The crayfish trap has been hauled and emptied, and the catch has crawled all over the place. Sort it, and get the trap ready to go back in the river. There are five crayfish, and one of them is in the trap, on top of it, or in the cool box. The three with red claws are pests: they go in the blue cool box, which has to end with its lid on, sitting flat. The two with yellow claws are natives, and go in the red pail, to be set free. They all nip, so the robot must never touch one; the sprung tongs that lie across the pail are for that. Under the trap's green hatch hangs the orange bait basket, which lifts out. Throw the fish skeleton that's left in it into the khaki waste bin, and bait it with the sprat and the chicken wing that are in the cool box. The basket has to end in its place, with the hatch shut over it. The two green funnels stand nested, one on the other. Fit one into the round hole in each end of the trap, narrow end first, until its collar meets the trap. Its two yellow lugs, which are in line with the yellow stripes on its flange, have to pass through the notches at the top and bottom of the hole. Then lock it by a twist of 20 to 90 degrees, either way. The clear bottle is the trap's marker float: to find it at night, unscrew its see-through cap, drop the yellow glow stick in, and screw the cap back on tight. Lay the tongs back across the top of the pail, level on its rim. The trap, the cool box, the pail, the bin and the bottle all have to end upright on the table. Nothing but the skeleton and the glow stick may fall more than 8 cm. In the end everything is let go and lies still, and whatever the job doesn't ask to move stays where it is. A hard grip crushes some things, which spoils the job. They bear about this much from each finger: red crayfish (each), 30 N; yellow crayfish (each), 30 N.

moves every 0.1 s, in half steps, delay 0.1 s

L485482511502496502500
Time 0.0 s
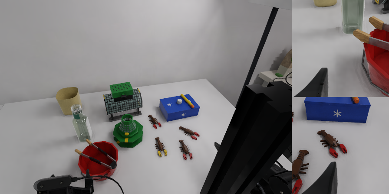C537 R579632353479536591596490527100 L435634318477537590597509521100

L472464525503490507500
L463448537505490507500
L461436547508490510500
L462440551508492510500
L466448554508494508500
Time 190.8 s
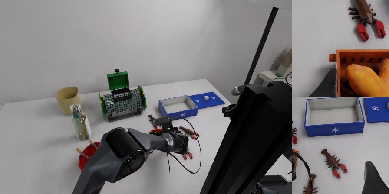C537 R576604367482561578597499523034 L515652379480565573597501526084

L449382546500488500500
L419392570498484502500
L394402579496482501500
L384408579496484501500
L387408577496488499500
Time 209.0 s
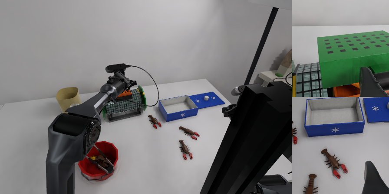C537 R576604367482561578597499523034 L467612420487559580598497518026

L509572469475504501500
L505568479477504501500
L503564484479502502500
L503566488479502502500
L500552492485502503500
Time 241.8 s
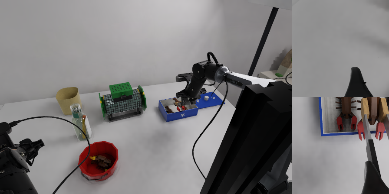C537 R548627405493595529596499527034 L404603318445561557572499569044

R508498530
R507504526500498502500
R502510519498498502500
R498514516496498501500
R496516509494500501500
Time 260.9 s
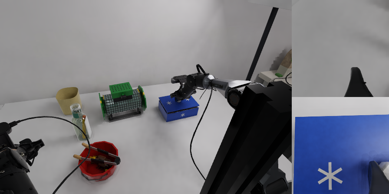C537 R544642432486586550596499530026 L404603318445561557572499569044

R501524496496500499522
R500522498496500499522
R501522496496500499514
R503522495
R503516495
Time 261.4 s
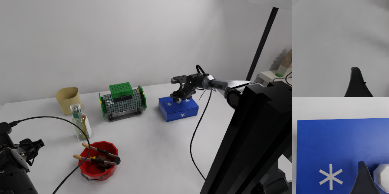C537 R543643432485585550596499530047 L404603318445561557572499569044

R501508496
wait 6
R500498498
hold
hold
hold
hold
R500500498500500500494
R500500498500502500494
R500498500500502500488
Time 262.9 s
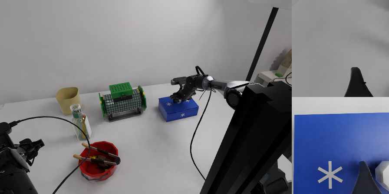C537 R544645431486586549595499530044 L404603318445561557572499569044

R500498500500500500488
R500496500500500500488
R500496502502500500488
R498496502502500500488
R500496502502500500488
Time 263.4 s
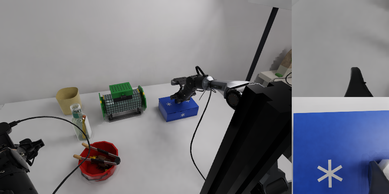C537 R544645431486586548596499529026 L404603318445561557572499569044

R500496502502500500494
R500496502502500500494
R498498502502500500494
R500498502500500500504
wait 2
R500498498
R501500494
R502500492
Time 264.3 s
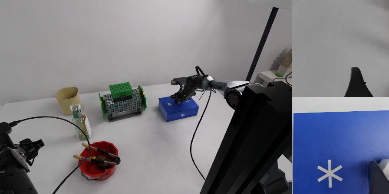C537 R544645431486586548596499529026 L404603318445561557572499569044

R502500490
R501504494
R501506496
R500506498
R498506498
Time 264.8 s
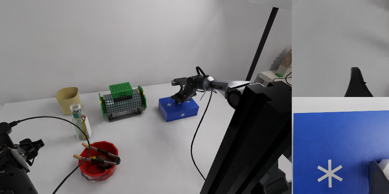C537 R544645430486586548596499529026 L404603318445561557572499569044

R498506498
R500506498
R500506498500500500522
R500506498500500500522
R500504498500500500514
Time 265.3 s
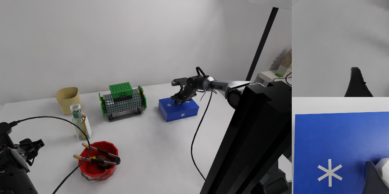C537 R544645430486586549596499529040 L404603318445561557572499569044

R498502500
hold
hold
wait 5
R500470500
R502442498
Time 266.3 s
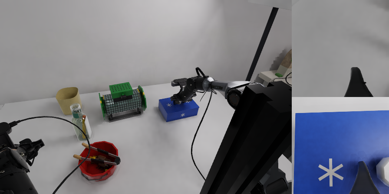C537 R544646430486586549596499529047 L404603318445561557572499569044

R513404487502500500500
R524376477506500501500
R545372453509502504500
R562378434511502506500
R571394411510502508500
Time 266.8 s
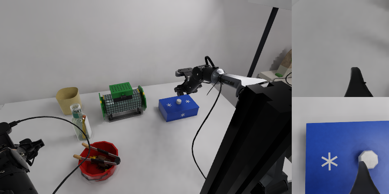C537 R548626425485584553596499529047 L404603318445561557572499569044

R571408399510502508500
R569422390511502506500
R567430384513502507500
R563444375515502505500
R560454368517502506500
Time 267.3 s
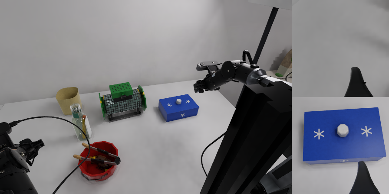C537 R563607404483577562597501526047 L404603318445561557572499569044

R553472364519502506500
R548484365521502507500
R537498381520502504500
R529506396520502502500
R519512422516500502500
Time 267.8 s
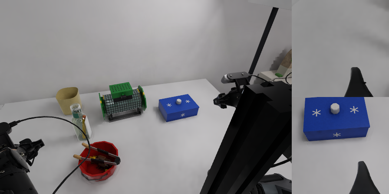C537 R574603377482567572597500524047 L404603318445561557572499569044

R513514443512500503500
R505506470508500502500
R499500487
hold
hold
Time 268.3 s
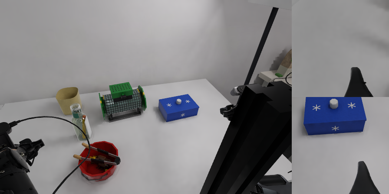C537 R576604367482562577597499524047 L404603318445561557572499569044

hold
hold
hold
hold
hold
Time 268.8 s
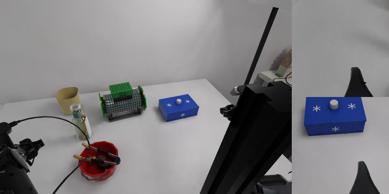C537 R576604367482561577597499523047 L404603318445561557572499569044

hold
hold
hold
hold
hold
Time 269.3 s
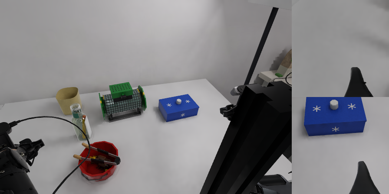C537 R576604367482561577597499523047 L404603318445561557572499569044

hold
hold
hold
hold
hold
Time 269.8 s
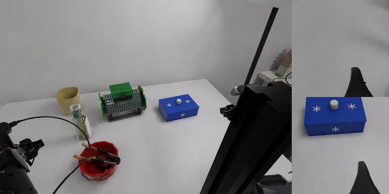C537 R576604367482561577597499523047 L404603318445561557572499569044

done
